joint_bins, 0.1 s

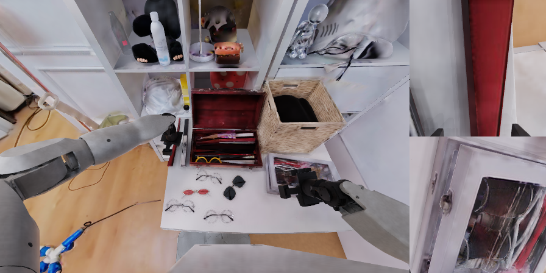R joints 30 -63 7 136 45 -36 65, 325 -302 177, 34 -2 -94, 93 14 33, 80. L joints 59 44 -92 -78 -55 -48 47, 586 231 40, 1 1 -100, 13 99 1, 38. Torso joints -248. Base. Head 0 58. Camera 160 60 804, 53 0 -85, 0 -100 0

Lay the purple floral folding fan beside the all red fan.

128 128 128 128 128 128 128 225 131 131 131 123 143 132 142 87 128 128 128 128 128 128
